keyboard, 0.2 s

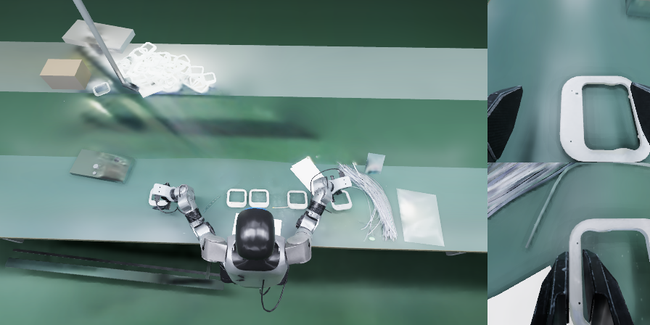R 440 1145 443, 70 70 10, 14 1 -99, 9. L -403 1123 402, -87 49 1, 2 1 100, 81. Camera 1188, -1 89 46, 100 1 0

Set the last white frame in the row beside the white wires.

R> d12 f12 s3 e5 x9
